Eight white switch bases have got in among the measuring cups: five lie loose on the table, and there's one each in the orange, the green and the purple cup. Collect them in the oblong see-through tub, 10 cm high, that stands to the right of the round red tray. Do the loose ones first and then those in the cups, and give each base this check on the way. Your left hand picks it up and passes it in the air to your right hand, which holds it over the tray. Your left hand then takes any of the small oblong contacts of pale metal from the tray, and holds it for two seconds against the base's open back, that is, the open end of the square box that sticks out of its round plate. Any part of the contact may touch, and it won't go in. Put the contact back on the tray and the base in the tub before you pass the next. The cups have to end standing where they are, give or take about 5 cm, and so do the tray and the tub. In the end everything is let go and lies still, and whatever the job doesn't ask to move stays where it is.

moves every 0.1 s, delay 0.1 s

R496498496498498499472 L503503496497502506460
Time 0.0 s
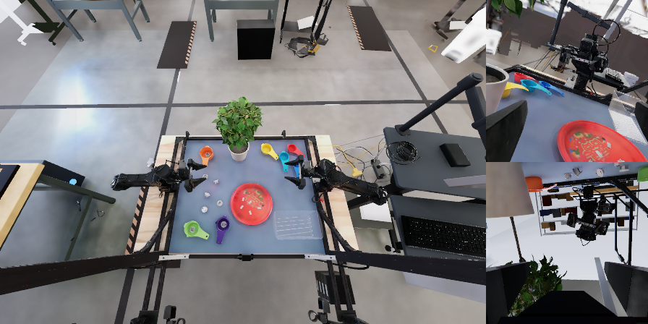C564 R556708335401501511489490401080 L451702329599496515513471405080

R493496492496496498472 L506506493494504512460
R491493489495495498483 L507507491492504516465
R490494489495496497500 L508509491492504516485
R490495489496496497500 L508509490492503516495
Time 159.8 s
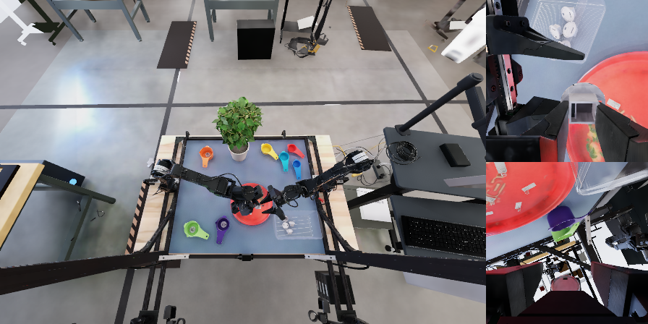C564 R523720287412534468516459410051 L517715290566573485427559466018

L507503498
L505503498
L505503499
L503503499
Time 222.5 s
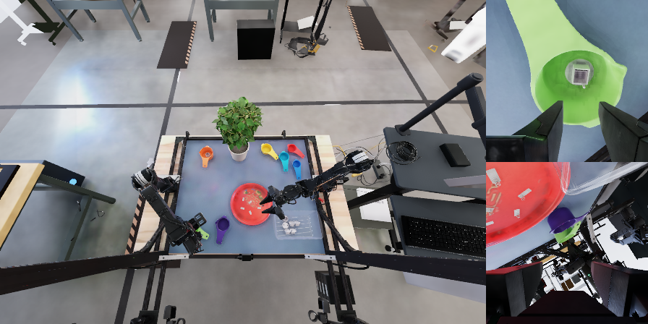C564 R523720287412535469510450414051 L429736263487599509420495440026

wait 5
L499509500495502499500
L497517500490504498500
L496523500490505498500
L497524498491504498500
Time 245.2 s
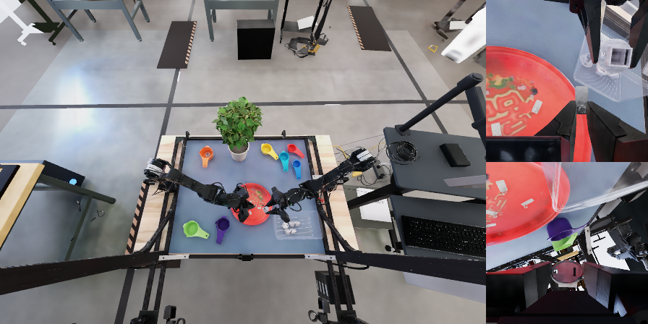C564 R530721283415543470514464408032 L512722289580560493522460411008

R508502497507498498490 L496507500505504505494
R508502496507497498490 L496507501505504505494
R510504495510495497490 L494511502507506508494
R508504496508496497490 L496508501505505506494
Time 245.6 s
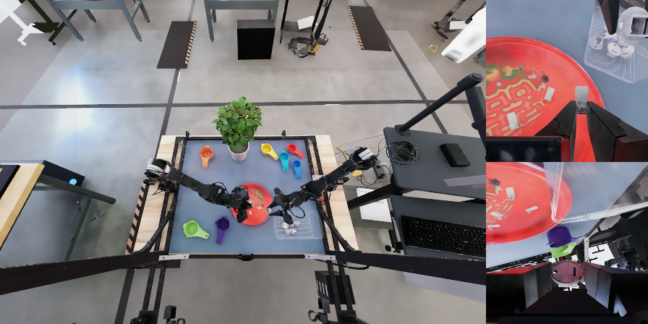C564 R534722282419550471518474405032 L509726290573568493519470406008

R508504496508496497490 L496508501505505506494
R511504496510495496490 L495510501507507507494
R511504495510494496490 L494510500507507508494
R510505496511493496490 L494511501507508508494
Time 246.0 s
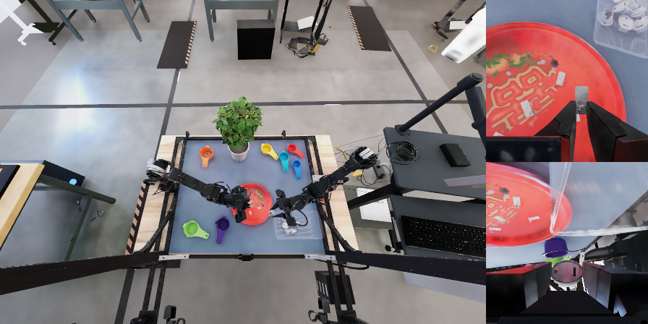C564 R538723280423557472524486404032 L507730290565576493513480403008

R511506495513492496490 L494512501507509509494
R511505495511493496490 L494512501506508508494
R511505495511493496490 L494511501506508508494
R512505495512492495490 L494511501506509509494
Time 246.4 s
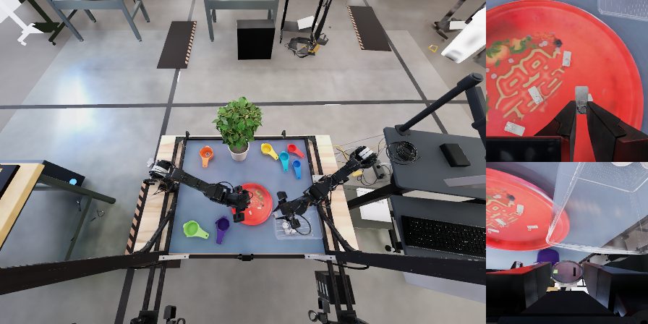C564 R542725278429565474533498406032 L504735291555583493504488401008

R508504496509494496490 L496508501504506506494
R508505496509493496490 L495508501504506505494
R510505495511491495490 L494511501505508507494
R508504496508493497490 L496508501503506505494
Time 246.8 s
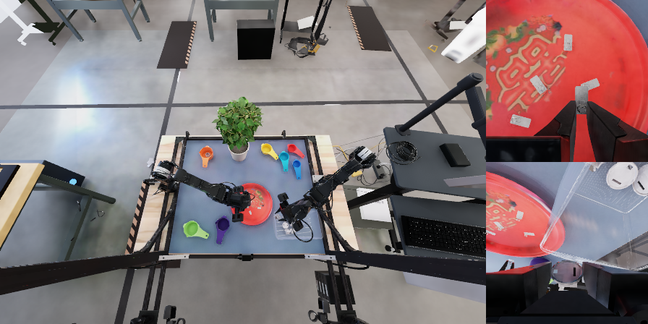C564 R546726276436573476544510411032 L502739291546589493494495400008

R508504497508493496490 L496508501503506505494
R510505496510491495490 L495511501504507507494
R508503496507493496490 L496508500503505505494
R509505496507492496490 L496508500502505504494
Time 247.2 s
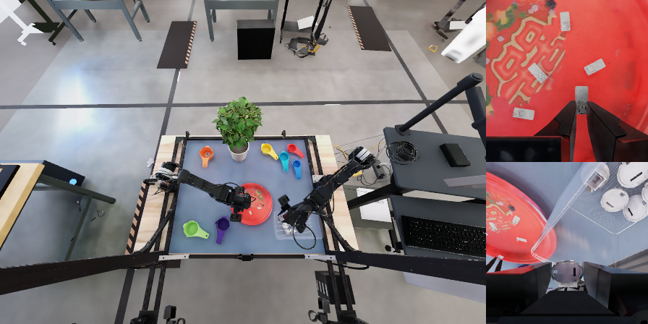C564 R549728275443579478555517418032 L500742292538592493485499401008

R511506496510490494490 L494511501502506505494
R508504496508492495490 L496508501502505504494
R508504496507492495490 L496508501502505504494
R511505495508489494490 L496510501502505505494
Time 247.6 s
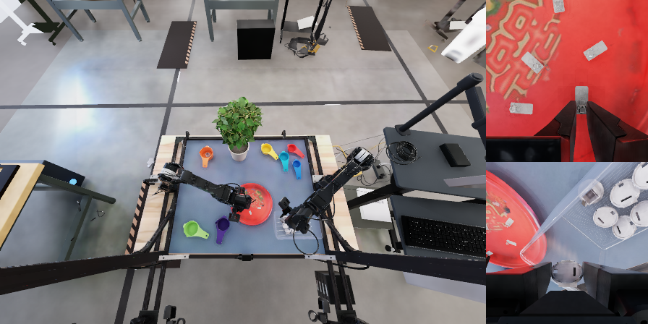C564 R552729274450584481563521425032 L498745292533594493480500402008

R509504496507492496490 L497508501501504503494
R509504496507491496490 L498506500501503501494
R510504495508489494490 L498508500501501501494
R508504496506492495490 L499506500
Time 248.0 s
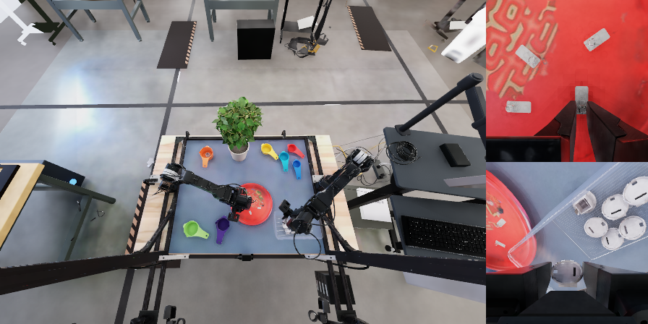C564 R556731272459590484575524439032 L497749293529596493475501403008

R509504496505492495490 L500505500
R511505495507489494490 L500505500
R513505494508486492490 L500505499
R514506494508486492490 L500504499
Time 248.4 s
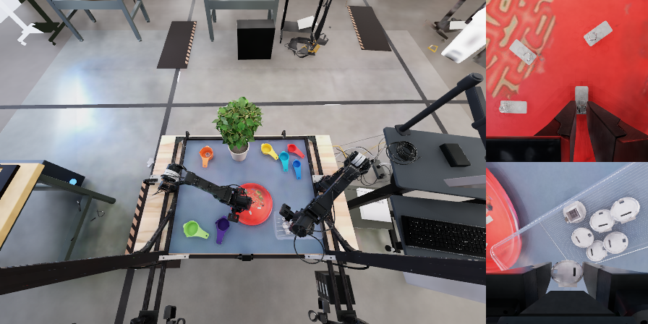C564 R560732270468594487585522452032 L496751292528596493475501403008

R513506494507487493490 L501502500
R514506494507487493490
R511505496505489494490 L500501500
R511505496505490494490 L500501500500500500514
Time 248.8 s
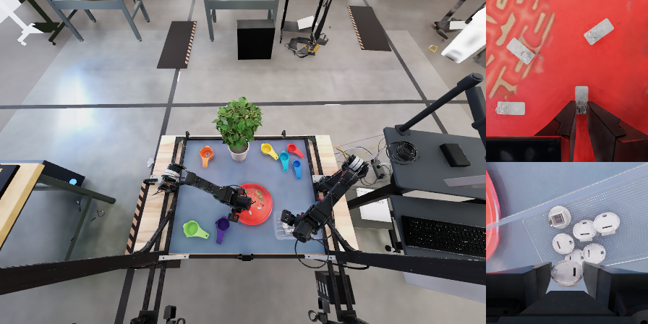C564 R565734268479597491594517469032 L496752292528596493475501403008

R512506495505489493490 L500501500500500500513
R508504496503493495490 L500500500500500500510
R509504496502493496490
R511504495503491495490
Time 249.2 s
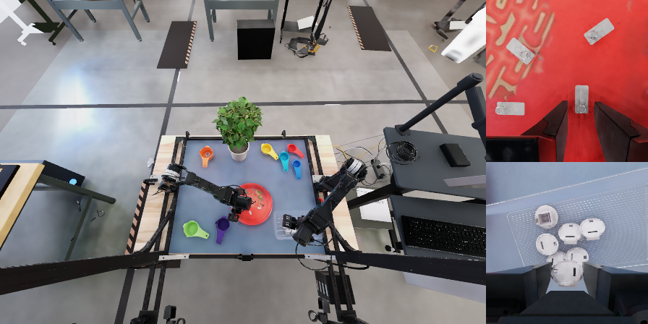C564 R569736267487599494597511480032 L496752292528596493475501403019

R508503497502493496490
R508504496502494496490 L499494501
R510507495502493495490 L499488501
R513508494503491494490 L499485502
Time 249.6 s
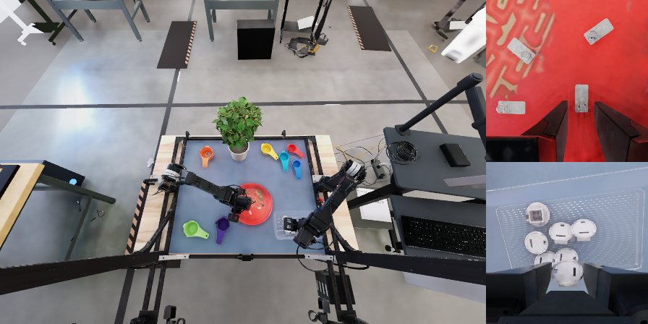C564 R573738265494600497599506491032 L496750293528596493475501403019

R510507496502492495490 L499488501
R507508497501495497490 L496491504
R505511498501497498490 L493493508499499501500
R505514498501497498490 L491493511
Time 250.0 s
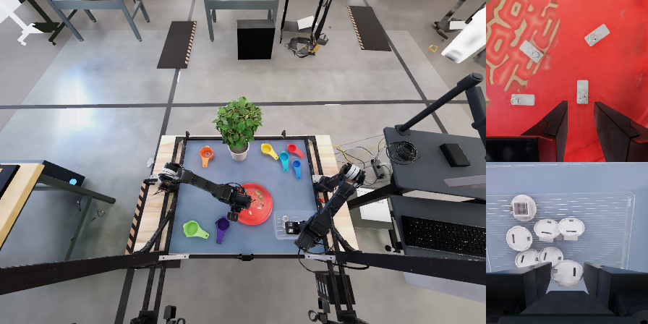C564 R576741264499600498600501499032 L495746294528596494476501403019

R505513498501497498490 L492494510500498501500
R504511499 L491496509500498501507
R502510500 L491498511500498501507
R501508500 L492499509500499501505
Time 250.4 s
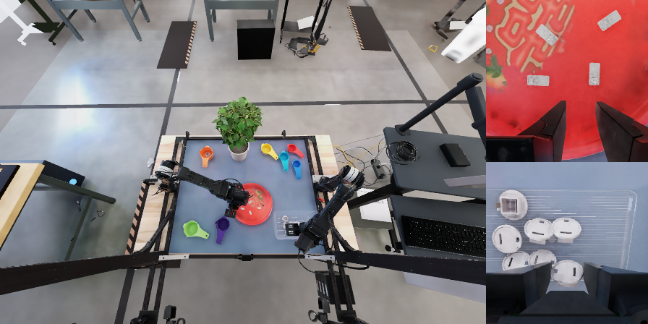C564 R577745264501600499600499501032 L491744298527596494478500402025

R500504500500500500514 L492499509500499501500
R500501500500500500512 L490499510500498501500
R501501501500500500510 L490499511
L490499511499498501500
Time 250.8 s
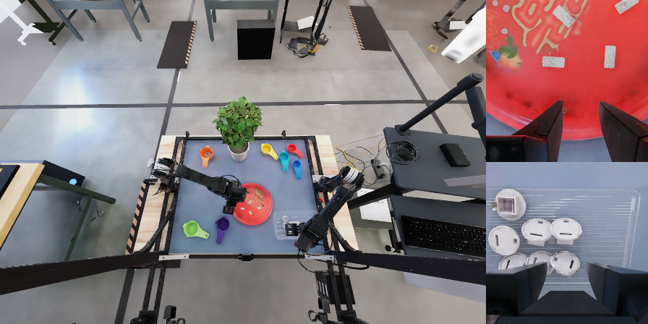C564 R577746264501600499600499501043 L488743302526596495480500402026

L493499507
R499495500 L494499507500498500500
R498489501500501500500 L492499509500498500500
R497486501 L489499511500498501500
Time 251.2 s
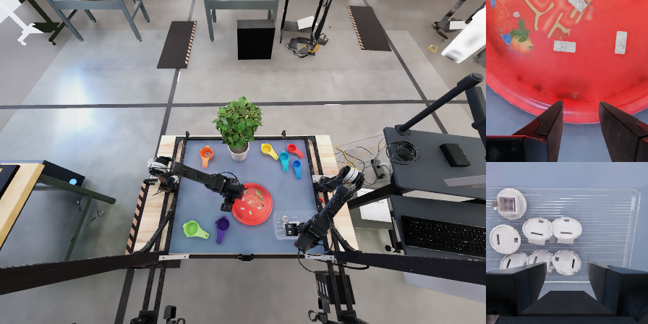C564 R577745263500600498600500501043 L485743306525597495483499402026

R498486501500502501500 L490499512500498501500
R498488500 L491499508500498501500
R495491502498504503500 L492500509500498501500
R490492505498506504500 L490499511499498501500
